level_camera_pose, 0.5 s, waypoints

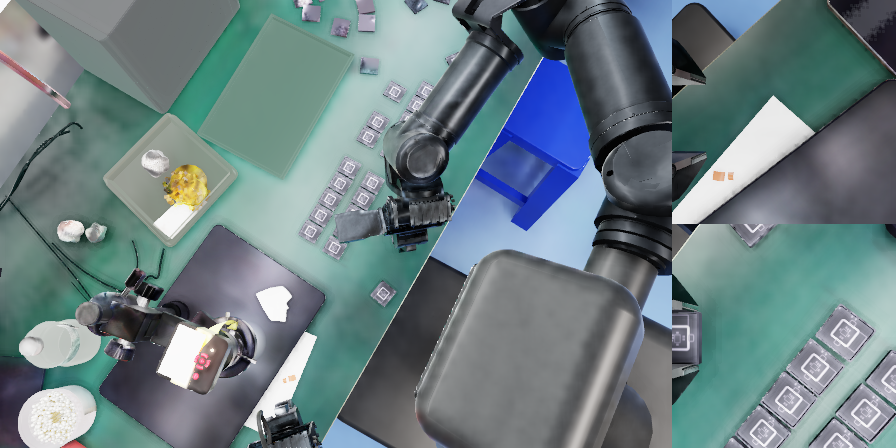R 125 958 161, 0 100 0, -15 0 99, 38. L -73 916 -185, 0 100 0, -33 0 94, 52. Camera 1009, 0 98 18, 100 0 0
R531740290500600500485500599038 L482729204500600500467500594052

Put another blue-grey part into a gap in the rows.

R530739309500600500545500589031
